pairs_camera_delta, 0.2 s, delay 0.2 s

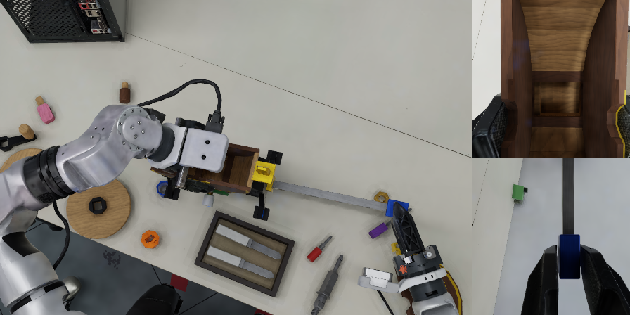R 242 80 794, -29 -92 25, -18 -21 -96, 14. L -34 11 787, 60 27 75, -23 96 -16, 62. Camera 942, 0 -30 -95

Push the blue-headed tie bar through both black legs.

R: position x=-12 y=-2 z=+1 rotation rx=-0.2 ry=-0.3 rz=+0.0 grip=-14 | L: position x=+0 y=+0 z=+0 grip=-40
